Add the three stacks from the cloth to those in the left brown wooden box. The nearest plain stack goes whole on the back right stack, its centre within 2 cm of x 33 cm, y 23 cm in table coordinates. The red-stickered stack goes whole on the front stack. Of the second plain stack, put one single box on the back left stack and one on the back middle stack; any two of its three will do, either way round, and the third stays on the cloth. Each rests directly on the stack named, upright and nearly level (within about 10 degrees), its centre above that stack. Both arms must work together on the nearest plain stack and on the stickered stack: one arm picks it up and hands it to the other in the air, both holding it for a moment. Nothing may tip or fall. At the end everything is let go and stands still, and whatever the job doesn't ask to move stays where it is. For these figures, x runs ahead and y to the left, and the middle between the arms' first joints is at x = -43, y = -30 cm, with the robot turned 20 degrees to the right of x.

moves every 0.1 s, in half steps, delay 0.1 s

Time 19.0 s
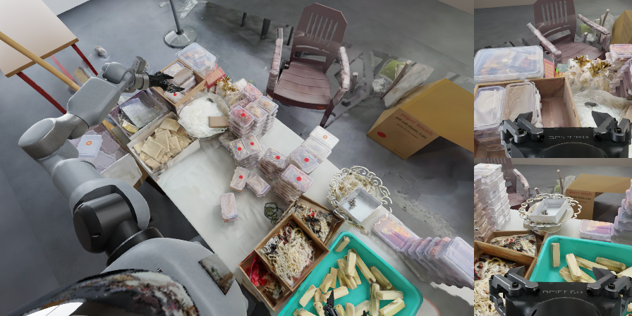C565 R588707222540558571586502449102e480668127 L429706440560563550564499423091e367639318

L543506440500522503500
L545504441499522502500
L543504443499520502500
L542508441499520502500
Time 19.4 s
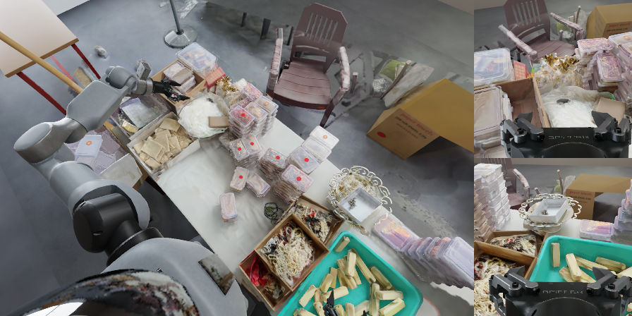C565 R588707222540558571586502449102e480668127 L437707428566564540551500414091e365640316

L545508441499522502500
L545508441500522503500
L545510441500522503500
L545510441499522502500
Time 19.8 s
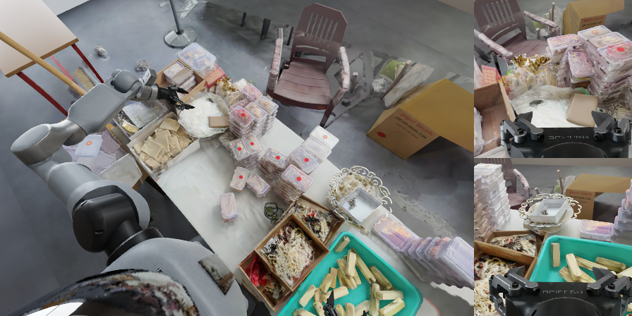C565 R588707222540558571586502449102e480668127 L446709416570565529538500407091e364639314

L542512441499520502500
L543512443500520503500
L545514441499522502500
L543514440499522502500
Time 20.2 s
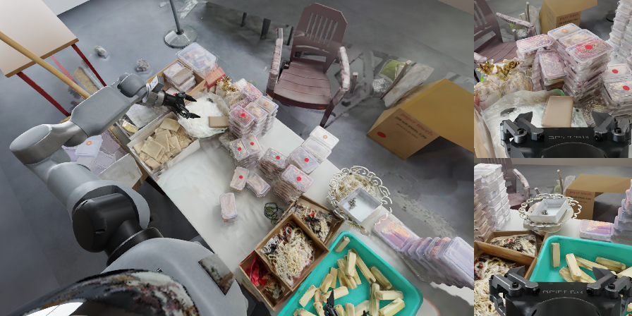C565 R588707222540558571586502449102e480668127 L455711403573566516522500402091e364638314

L542514441500522503500
L545516441500522503500
L545516441500522503500
L543516443499520502500
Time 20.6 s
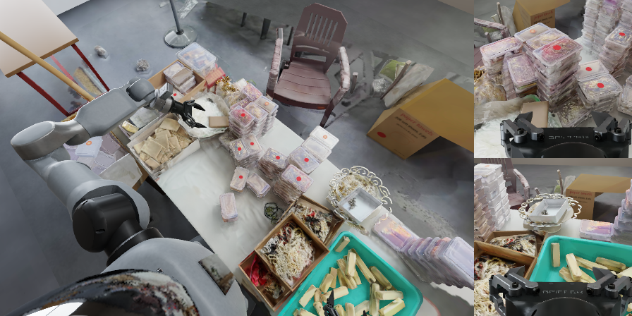C565 R588707222540558571586502449102e480668127 L462714393574567506509500400091e365637316

L545518444499520502500
L545518444500520503500
L544520445500520503500
L545522447500522500500
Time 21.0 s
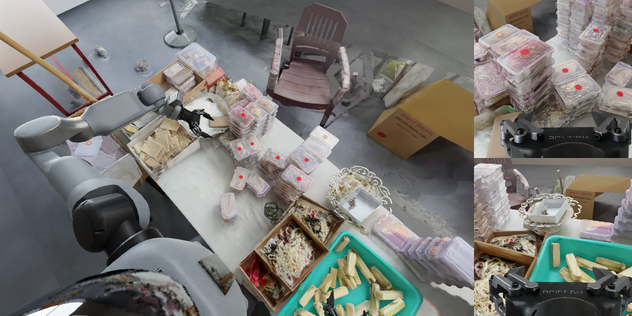C565 R588707222540558571586502449102e480668127 L472718381573569494492500400091e368633321

L544524448500520500500
L541526449500518503500
L544526445500520503500
L541526446500520503500
